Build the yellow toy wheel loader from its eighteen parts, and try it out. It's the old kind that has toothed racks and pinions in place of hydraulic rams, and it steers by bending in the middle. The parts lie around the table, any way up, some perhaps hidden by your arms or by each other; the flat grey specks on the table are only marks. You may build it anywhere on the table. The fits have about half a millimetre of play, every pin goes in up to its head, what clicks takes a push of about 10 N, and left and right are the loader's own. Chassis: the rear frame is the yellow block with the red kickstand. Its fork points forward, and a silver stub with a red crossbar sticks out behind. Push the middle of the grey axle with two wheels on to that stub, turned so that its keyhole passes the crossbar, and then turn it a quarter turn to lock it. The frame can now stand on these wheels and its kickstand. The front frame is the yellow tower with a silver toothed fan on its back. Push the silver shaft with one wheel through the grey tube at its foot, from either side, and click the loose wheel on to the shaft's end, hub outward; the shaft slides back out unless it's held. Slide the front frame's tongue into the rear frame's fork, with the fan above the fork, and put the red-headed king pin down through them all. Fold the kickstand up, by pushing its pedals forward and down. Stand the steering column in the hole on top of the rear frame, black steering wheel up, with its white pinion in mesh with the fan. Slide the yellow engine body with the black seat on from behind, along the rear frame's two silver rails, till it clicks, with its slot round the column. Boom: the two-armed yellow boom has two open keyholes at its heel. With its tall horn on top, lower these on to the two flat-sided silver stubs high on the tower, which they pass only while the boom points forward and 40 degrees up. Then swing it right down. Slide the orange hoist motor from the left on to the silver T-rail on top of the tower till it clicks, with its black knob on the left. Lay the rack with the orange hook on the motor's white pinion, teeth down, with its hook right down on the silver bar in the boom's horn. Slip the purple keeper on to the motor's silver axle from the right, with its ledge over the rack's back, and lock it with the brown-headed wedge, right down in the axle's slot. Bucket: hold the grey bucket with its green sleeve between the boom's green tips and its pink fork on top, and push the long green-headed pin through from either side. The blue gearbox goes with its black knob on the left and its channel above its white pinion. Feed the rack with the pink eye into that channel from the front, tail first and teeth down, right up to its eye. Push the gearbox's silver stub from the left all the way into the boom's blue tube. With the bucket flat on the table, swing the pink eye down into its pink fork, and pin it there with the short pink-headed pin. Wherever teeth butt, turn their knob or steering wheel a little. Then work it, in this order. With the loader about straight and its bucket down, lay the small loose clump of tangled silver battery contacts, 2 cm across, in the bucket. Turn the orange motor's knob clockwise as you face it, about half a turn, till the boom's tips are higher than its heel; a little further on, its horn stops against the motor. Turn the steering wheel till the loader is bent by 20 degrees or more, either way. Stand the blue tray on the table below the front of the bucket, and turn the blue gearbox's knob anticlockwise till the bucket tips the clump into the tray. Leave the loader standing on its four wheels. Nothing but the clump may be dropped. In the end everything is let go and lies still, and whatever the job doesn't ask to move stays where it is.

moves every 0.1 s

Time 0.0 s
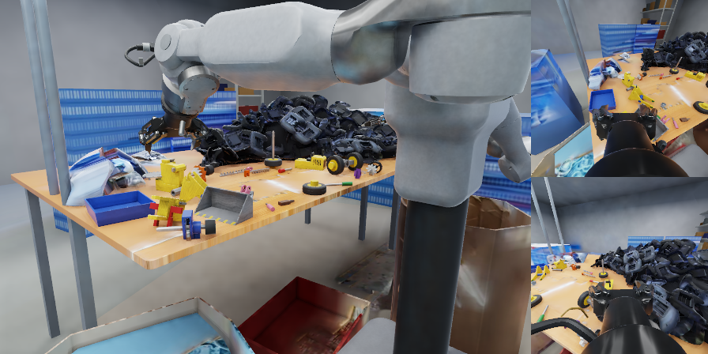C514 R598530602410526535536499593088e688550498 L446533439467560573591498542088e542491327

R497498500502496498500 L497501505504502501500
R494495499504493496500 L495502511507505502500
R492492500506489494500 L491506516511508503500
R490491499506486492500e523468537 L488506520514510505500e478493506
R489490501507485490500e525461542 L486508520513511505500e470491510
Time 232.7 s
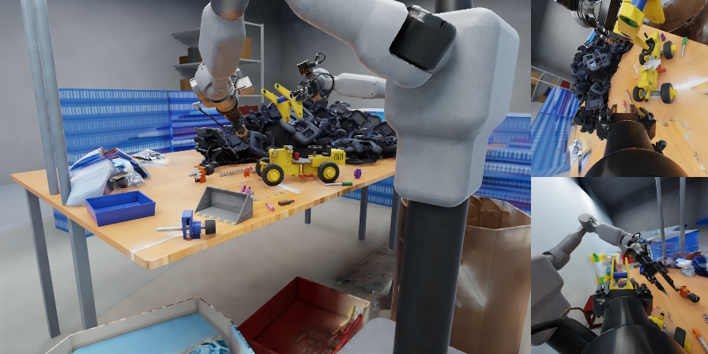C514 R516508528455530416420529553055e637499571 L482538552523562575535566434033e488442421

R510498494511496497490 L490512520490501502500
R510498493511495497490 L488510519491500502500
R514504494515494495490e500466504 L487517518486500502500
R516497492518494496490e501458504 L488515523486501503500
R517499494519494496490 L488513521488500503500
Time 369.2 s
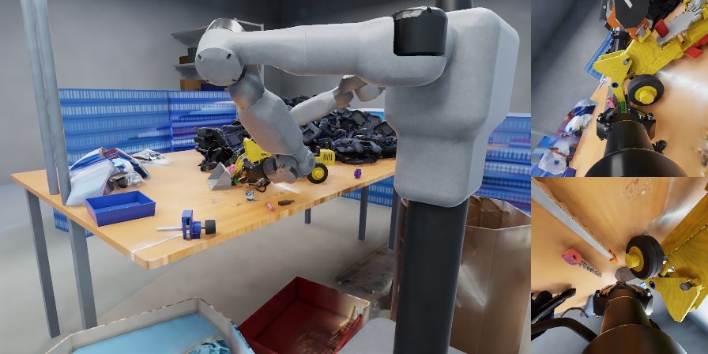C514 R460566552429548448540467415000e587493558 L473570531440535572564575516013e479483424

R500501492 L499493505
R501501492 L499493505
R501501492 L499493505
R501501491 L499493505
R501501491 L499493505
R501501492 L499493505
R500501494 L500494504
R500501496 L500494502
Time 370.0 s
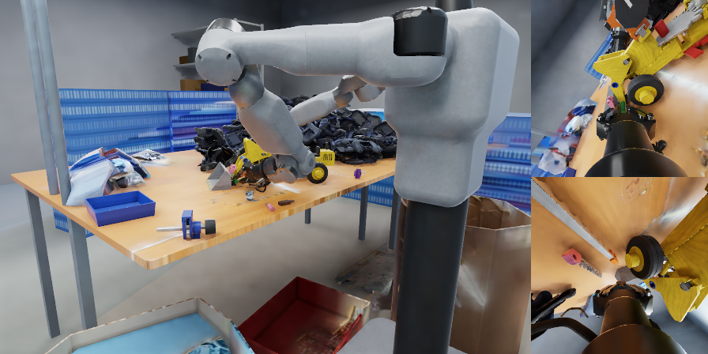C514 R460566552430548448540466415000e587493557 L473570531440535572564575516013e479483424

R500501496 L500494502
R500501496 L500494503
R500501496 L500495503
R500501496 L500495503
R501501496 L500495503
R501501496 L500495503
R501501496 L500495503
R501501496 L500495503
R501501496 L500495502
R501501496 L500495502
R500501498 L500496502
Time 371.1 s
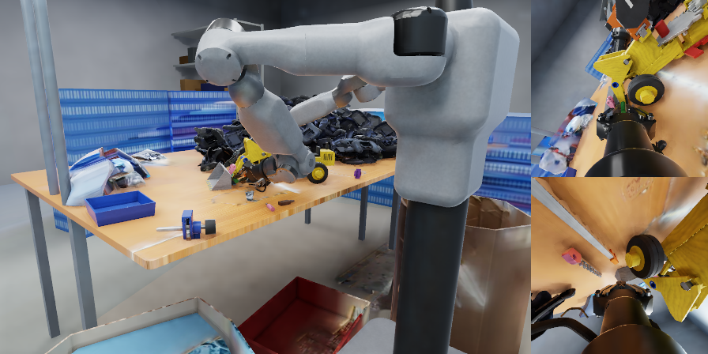C514 R460566552430548447541466415000e586494557 L473570530440535572563575517013e479483424

R500501499 L501497501
L500497501
L500497501
L501497501
L501497501
L501497501
L500497501
L500497501
L500498502
L500498502
L500498502
L500498501
L500498501
R500500502
R500500503 L500500500
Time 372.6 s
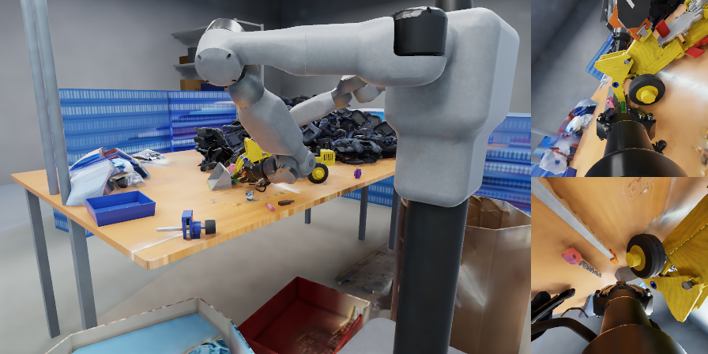C514 R460566552430547446541465416000e586494556 L473570530440534573563575517013e479483424

R500500503
R499499502
R499499502
R499499502
R500499502
R500499502
R500499502
R500499503
R500499503
R500499502
R499498503 L500500500501500500517
R499498505 L500500500501500500517
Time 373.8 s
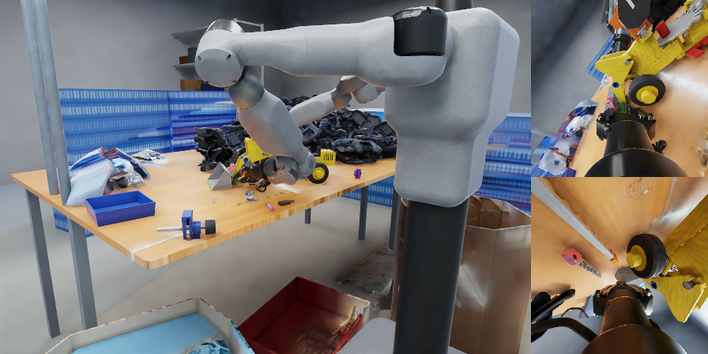C514 R460567552431548446542465416000e585494556 L473569531440532573563575518020e479483424

R499498505 L500500500500500500514
R499498506 L500502499
R499498506 L500502498
R499498506 L500502498
R499498506 L500502499
R499498506 L501502499
R499498506 L501502499
R499498506 L500502499
R499498505 L500502499
R499498505 L500502499
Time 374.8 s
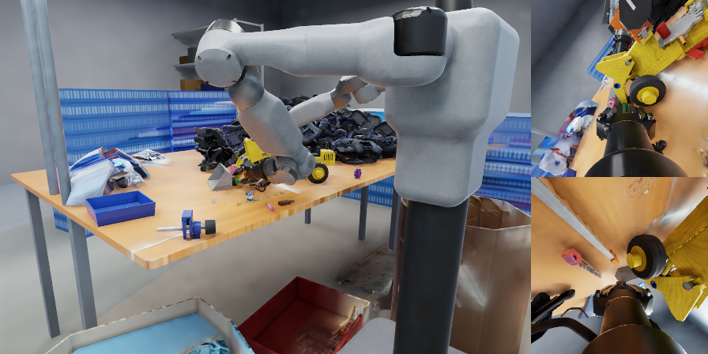C514 R460567552431548446542465416000e585495556 L473569531440532574563575518028e479483424

R500498504 L500502499
R500498503 L500502499
R500498502 L500502499
R499498501
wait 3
R502497503 L503499496
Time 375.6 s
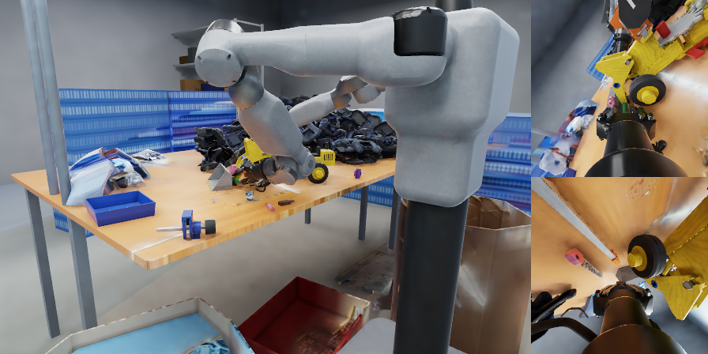C514 R460566553431548446541465416000e586494556 L473569530440533573563575518028e479483423

R505495506 L505498493
R511492510 L509497489
R515490512 L512496487
R519487515 L513494487
R522486516501499500500 L512493488
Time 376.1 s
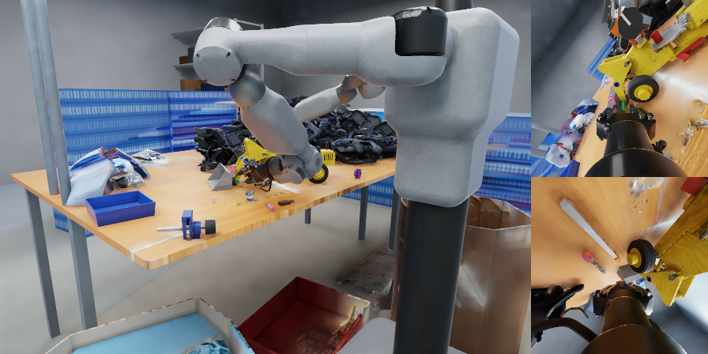C514 R467562559430548447541466416000e591490560 L477567525440533573563575518028e478483421

R524489516507494498527 L510489490
R524492515511489497527 L509486491
R521494516513488497522 L505490494
R521499519514489496506 L503497497
R520501517514489496500
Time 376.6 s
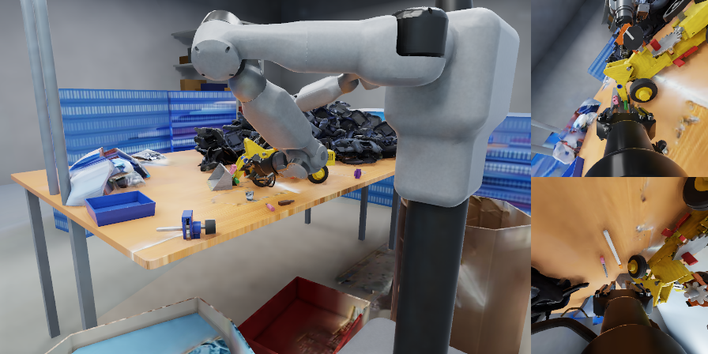C514 R479560567444563446555479419026e592482561 L480563522440533573563575518028e478481418

R520501516514489496500 Le500504494
R520502515514489496500 Le500505494
R518502513513489497500
R510501507508493498500e499497499
R508505505508493497500
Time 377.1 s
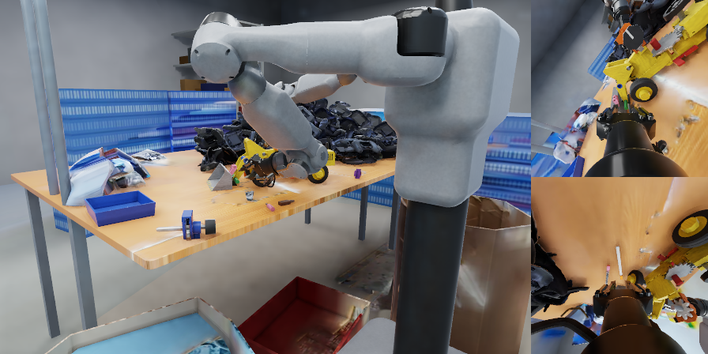C514 R488561574458577453568492427026e590477560 L480563522440533573563576518028e478482417

R508507504509491497500
R505506503508493498500
R500504500504497499500
R499506497
R498508495501498500500
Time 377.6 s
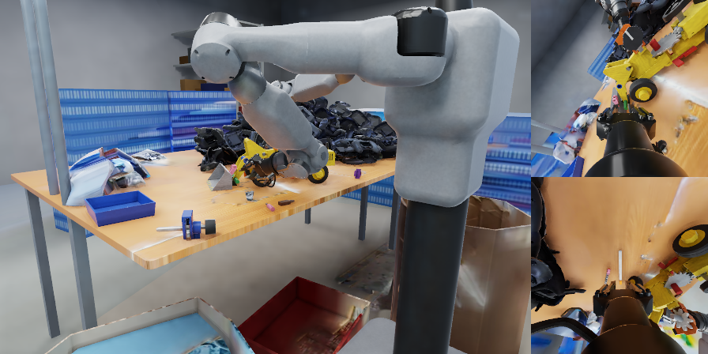C514 R489564574463582456573497432026e588476559 L480563522440533573563575518028e478482417

R498509496
R498509496502499499500
R498508497
R499505496501498499500
R499503497
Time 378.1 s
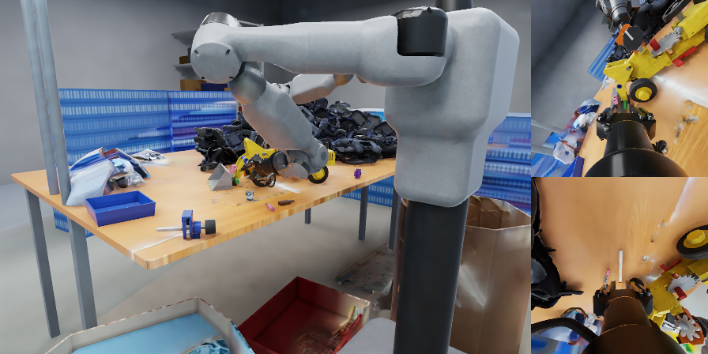C514 R488567573465583457575498434026e586477558 L480563522440533573563575518028e478482417

R500502499
hold
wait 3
R499507497499501500500
R497511495
R497512494499501499500
